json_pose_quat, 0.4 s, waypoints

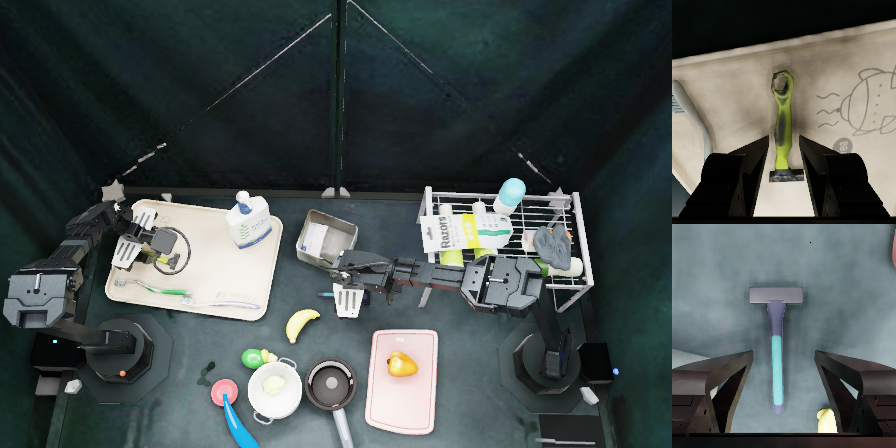R 143 -27 14, 0 -1 -100, -100 2 0, 54. L 233 436 17, -5 -21 -98, 96 -27 1, 29. Camera -297 3 1304, 44 0 -90, 3 -100 1
{"right": {"position": [0.143, -0.027, 0.014], "rotation": [0.000, 0.699, -0.715, 0.003], "gripper": 0.054}, "left": {"position": [0.233, 0.436, 0.017], "rotation": [0.068, 0.792, 0.601, -0.083], "gripper": 0.029}}

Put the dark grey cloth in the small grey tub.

{"right": {"position": [0.135, -0.034, 0.058], "rotation": [0.001, 0.712, -0.702, 0.004], "gripper": 0.055}, "left": {"position": [0.229, 0.424, 0.051], "rotation": [0.068, 0.791, 0.602, -0.083], "gripper": 0.030}}
